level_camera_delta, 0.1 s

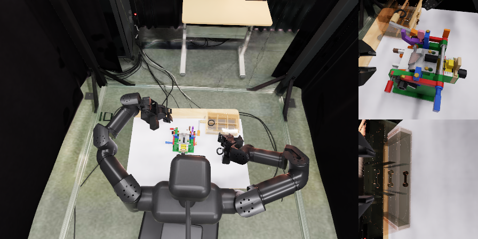R 310 1222 518, 5 71 70, -100 0 8, 53. L -49 1131 582, 59 81 -3, -81 58 -11, 15. Camera 1337, 1 89 46, 100 -1 0

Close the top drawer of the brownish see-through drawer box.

R498502499500500500501 L500500500500500500499
